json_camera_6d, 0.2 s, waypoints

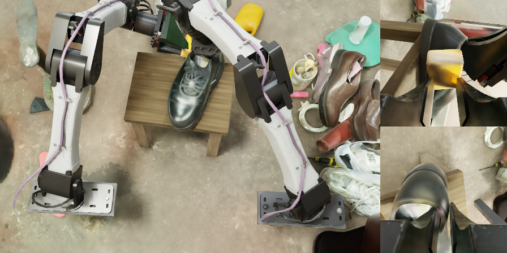R 71 -186 1068, 42 9 90, 88 21 -43, 14. L -15 -213 1075, 95 23 20, 26 -23 -94, 30. Camera 1292, 0 -30 -95
{"right": {"position": [0.071, -0.186, 1.068], "rotation": [0.227, -0.974, -0.007, 0.880, 0.208, -0.427], "gripper": 0.014}, "left": {"position": [-0.015, -0.213, 1.075], "rotation": [0.173, -0.945, 0.278, 0.258, -0.228, -0.939], "gripper": 0.030}}

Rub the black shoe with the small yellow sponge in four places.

{"right": {"position": [0.056, -0.177, 1.068], "rotation": [0.212, -0.977, 0.022, 0.898, 0.186, -0.399], "gripper": 0.000}, "left": {"position": [-0.016, -0.213, 1.074], "rotation": [0.167, -0.947, 0.275, 0.256, -0.228, -0.939], "gripper": 0.018}}
